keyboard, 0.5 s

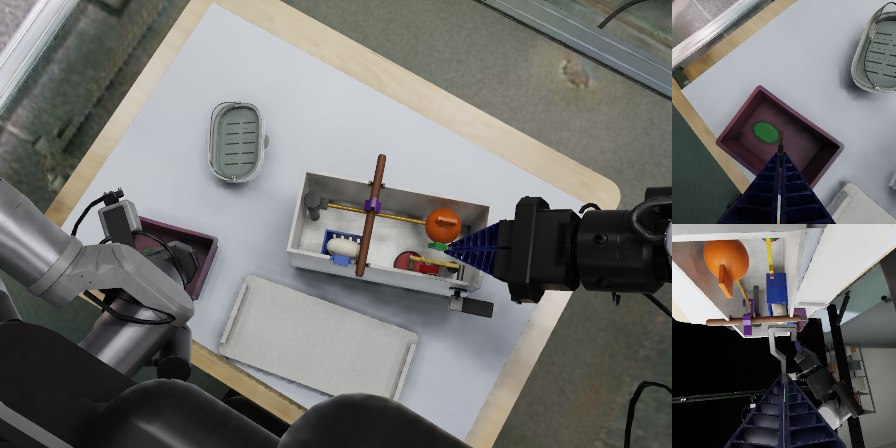R 144 866 141, -77 63 10, -16 -4 -99, 4. L -255 1015 159, -17 87 46, 93 0 36, 5. Camera 1125, 0 98 20, 100 0 0

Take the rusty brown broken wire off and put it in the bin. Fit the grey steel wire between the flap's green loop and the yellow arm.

R> a10 r11 s3 i1 q5 j1 x4 L> a1 f22 x5
